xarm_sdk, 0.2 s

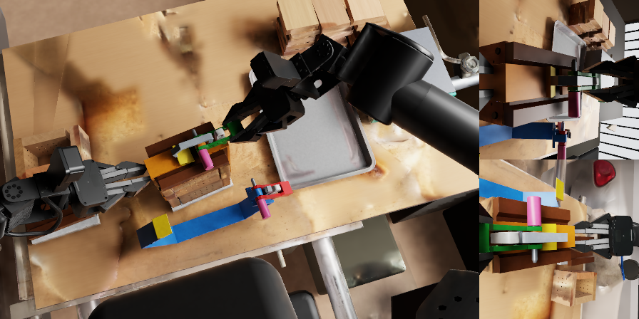R 410 -115 178, -11 80 -59, 99 13 -1, 26. L 384 70 143, 12 -86 -49, -99 -14 0, 15. Camera 118 -40 932, 30 -8 -95, -27 -96 0
right.set_servo_cartesian([410.5, -115.1, 177.6, -179.4, -53.6, 97.2])
right.set_gripper_position(207)
left.set_servo_cartesian([384.0, 70.0, 142.6, -179.8, -60.5, -82.0])
left.set_gripper_position(119)

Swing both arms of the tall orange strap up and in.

right.set_servo_cartesian([409.5, -112.7, 181.6, -179.6, -50.3, 97.4])
right.set_gripper_position(0)
left.set_servo_cartesian([383.9, 69.9, 142.6, -179.8, -60.5, -82.1])
left.set_gripper_position(108)
